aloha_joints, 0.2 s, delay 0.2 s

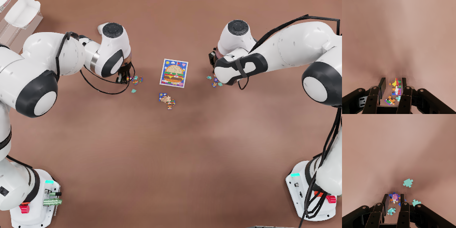R joints 32 25 2 -128 2 156 87, 463 -205 22, 5 4 -100, -81 -58 -6, 27. L joints -44 30 5 -122 -7 151 -107, 457 187 14, 0 1 -100, 97 -26 0, 31. Camera -187 17 1302, 34 -1 -94, -3 -100 0
[-0.760, 0.516, 0.084, -2.130, -0.115, 2.643, -1.872, 0.37, 0.554, 0.440, 0.032, -2.228, 0.032, 2.729, 1.522, 0.31]

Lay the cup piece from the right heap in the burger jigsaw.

[-0.757, 0.527, 0.080, -2.125, -0.119, 2.657, -1.866, 0.37, 0.552, 0.458, 0.033, -2.216, 0.032, 2.738, 1.518, 0.32]
